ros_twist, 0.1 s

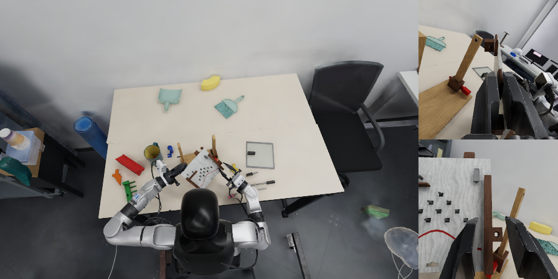R 294 -81 161, 65 71 26, 67 -70 24, 28. L 284 82 225, 60 -80 2, -71 -52 47, 5. Camera -85 -32 1110, 48 0 -88, -3 -100 -2

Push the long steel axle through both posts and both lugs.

right_twist: {linear: {x: 0.002, y: -0.004, z: 0.004}, angular: {x: 0.00, y: 0.00, z: 0.00}}
right_gripper: {position: 0.029}
left_twist: {linear: {x: -0.004, y: -0.005, z: 0.005}, angular: {x: -0.05, y: 0.00, z: -0.03}}
left_gripper: {position: 0.000}
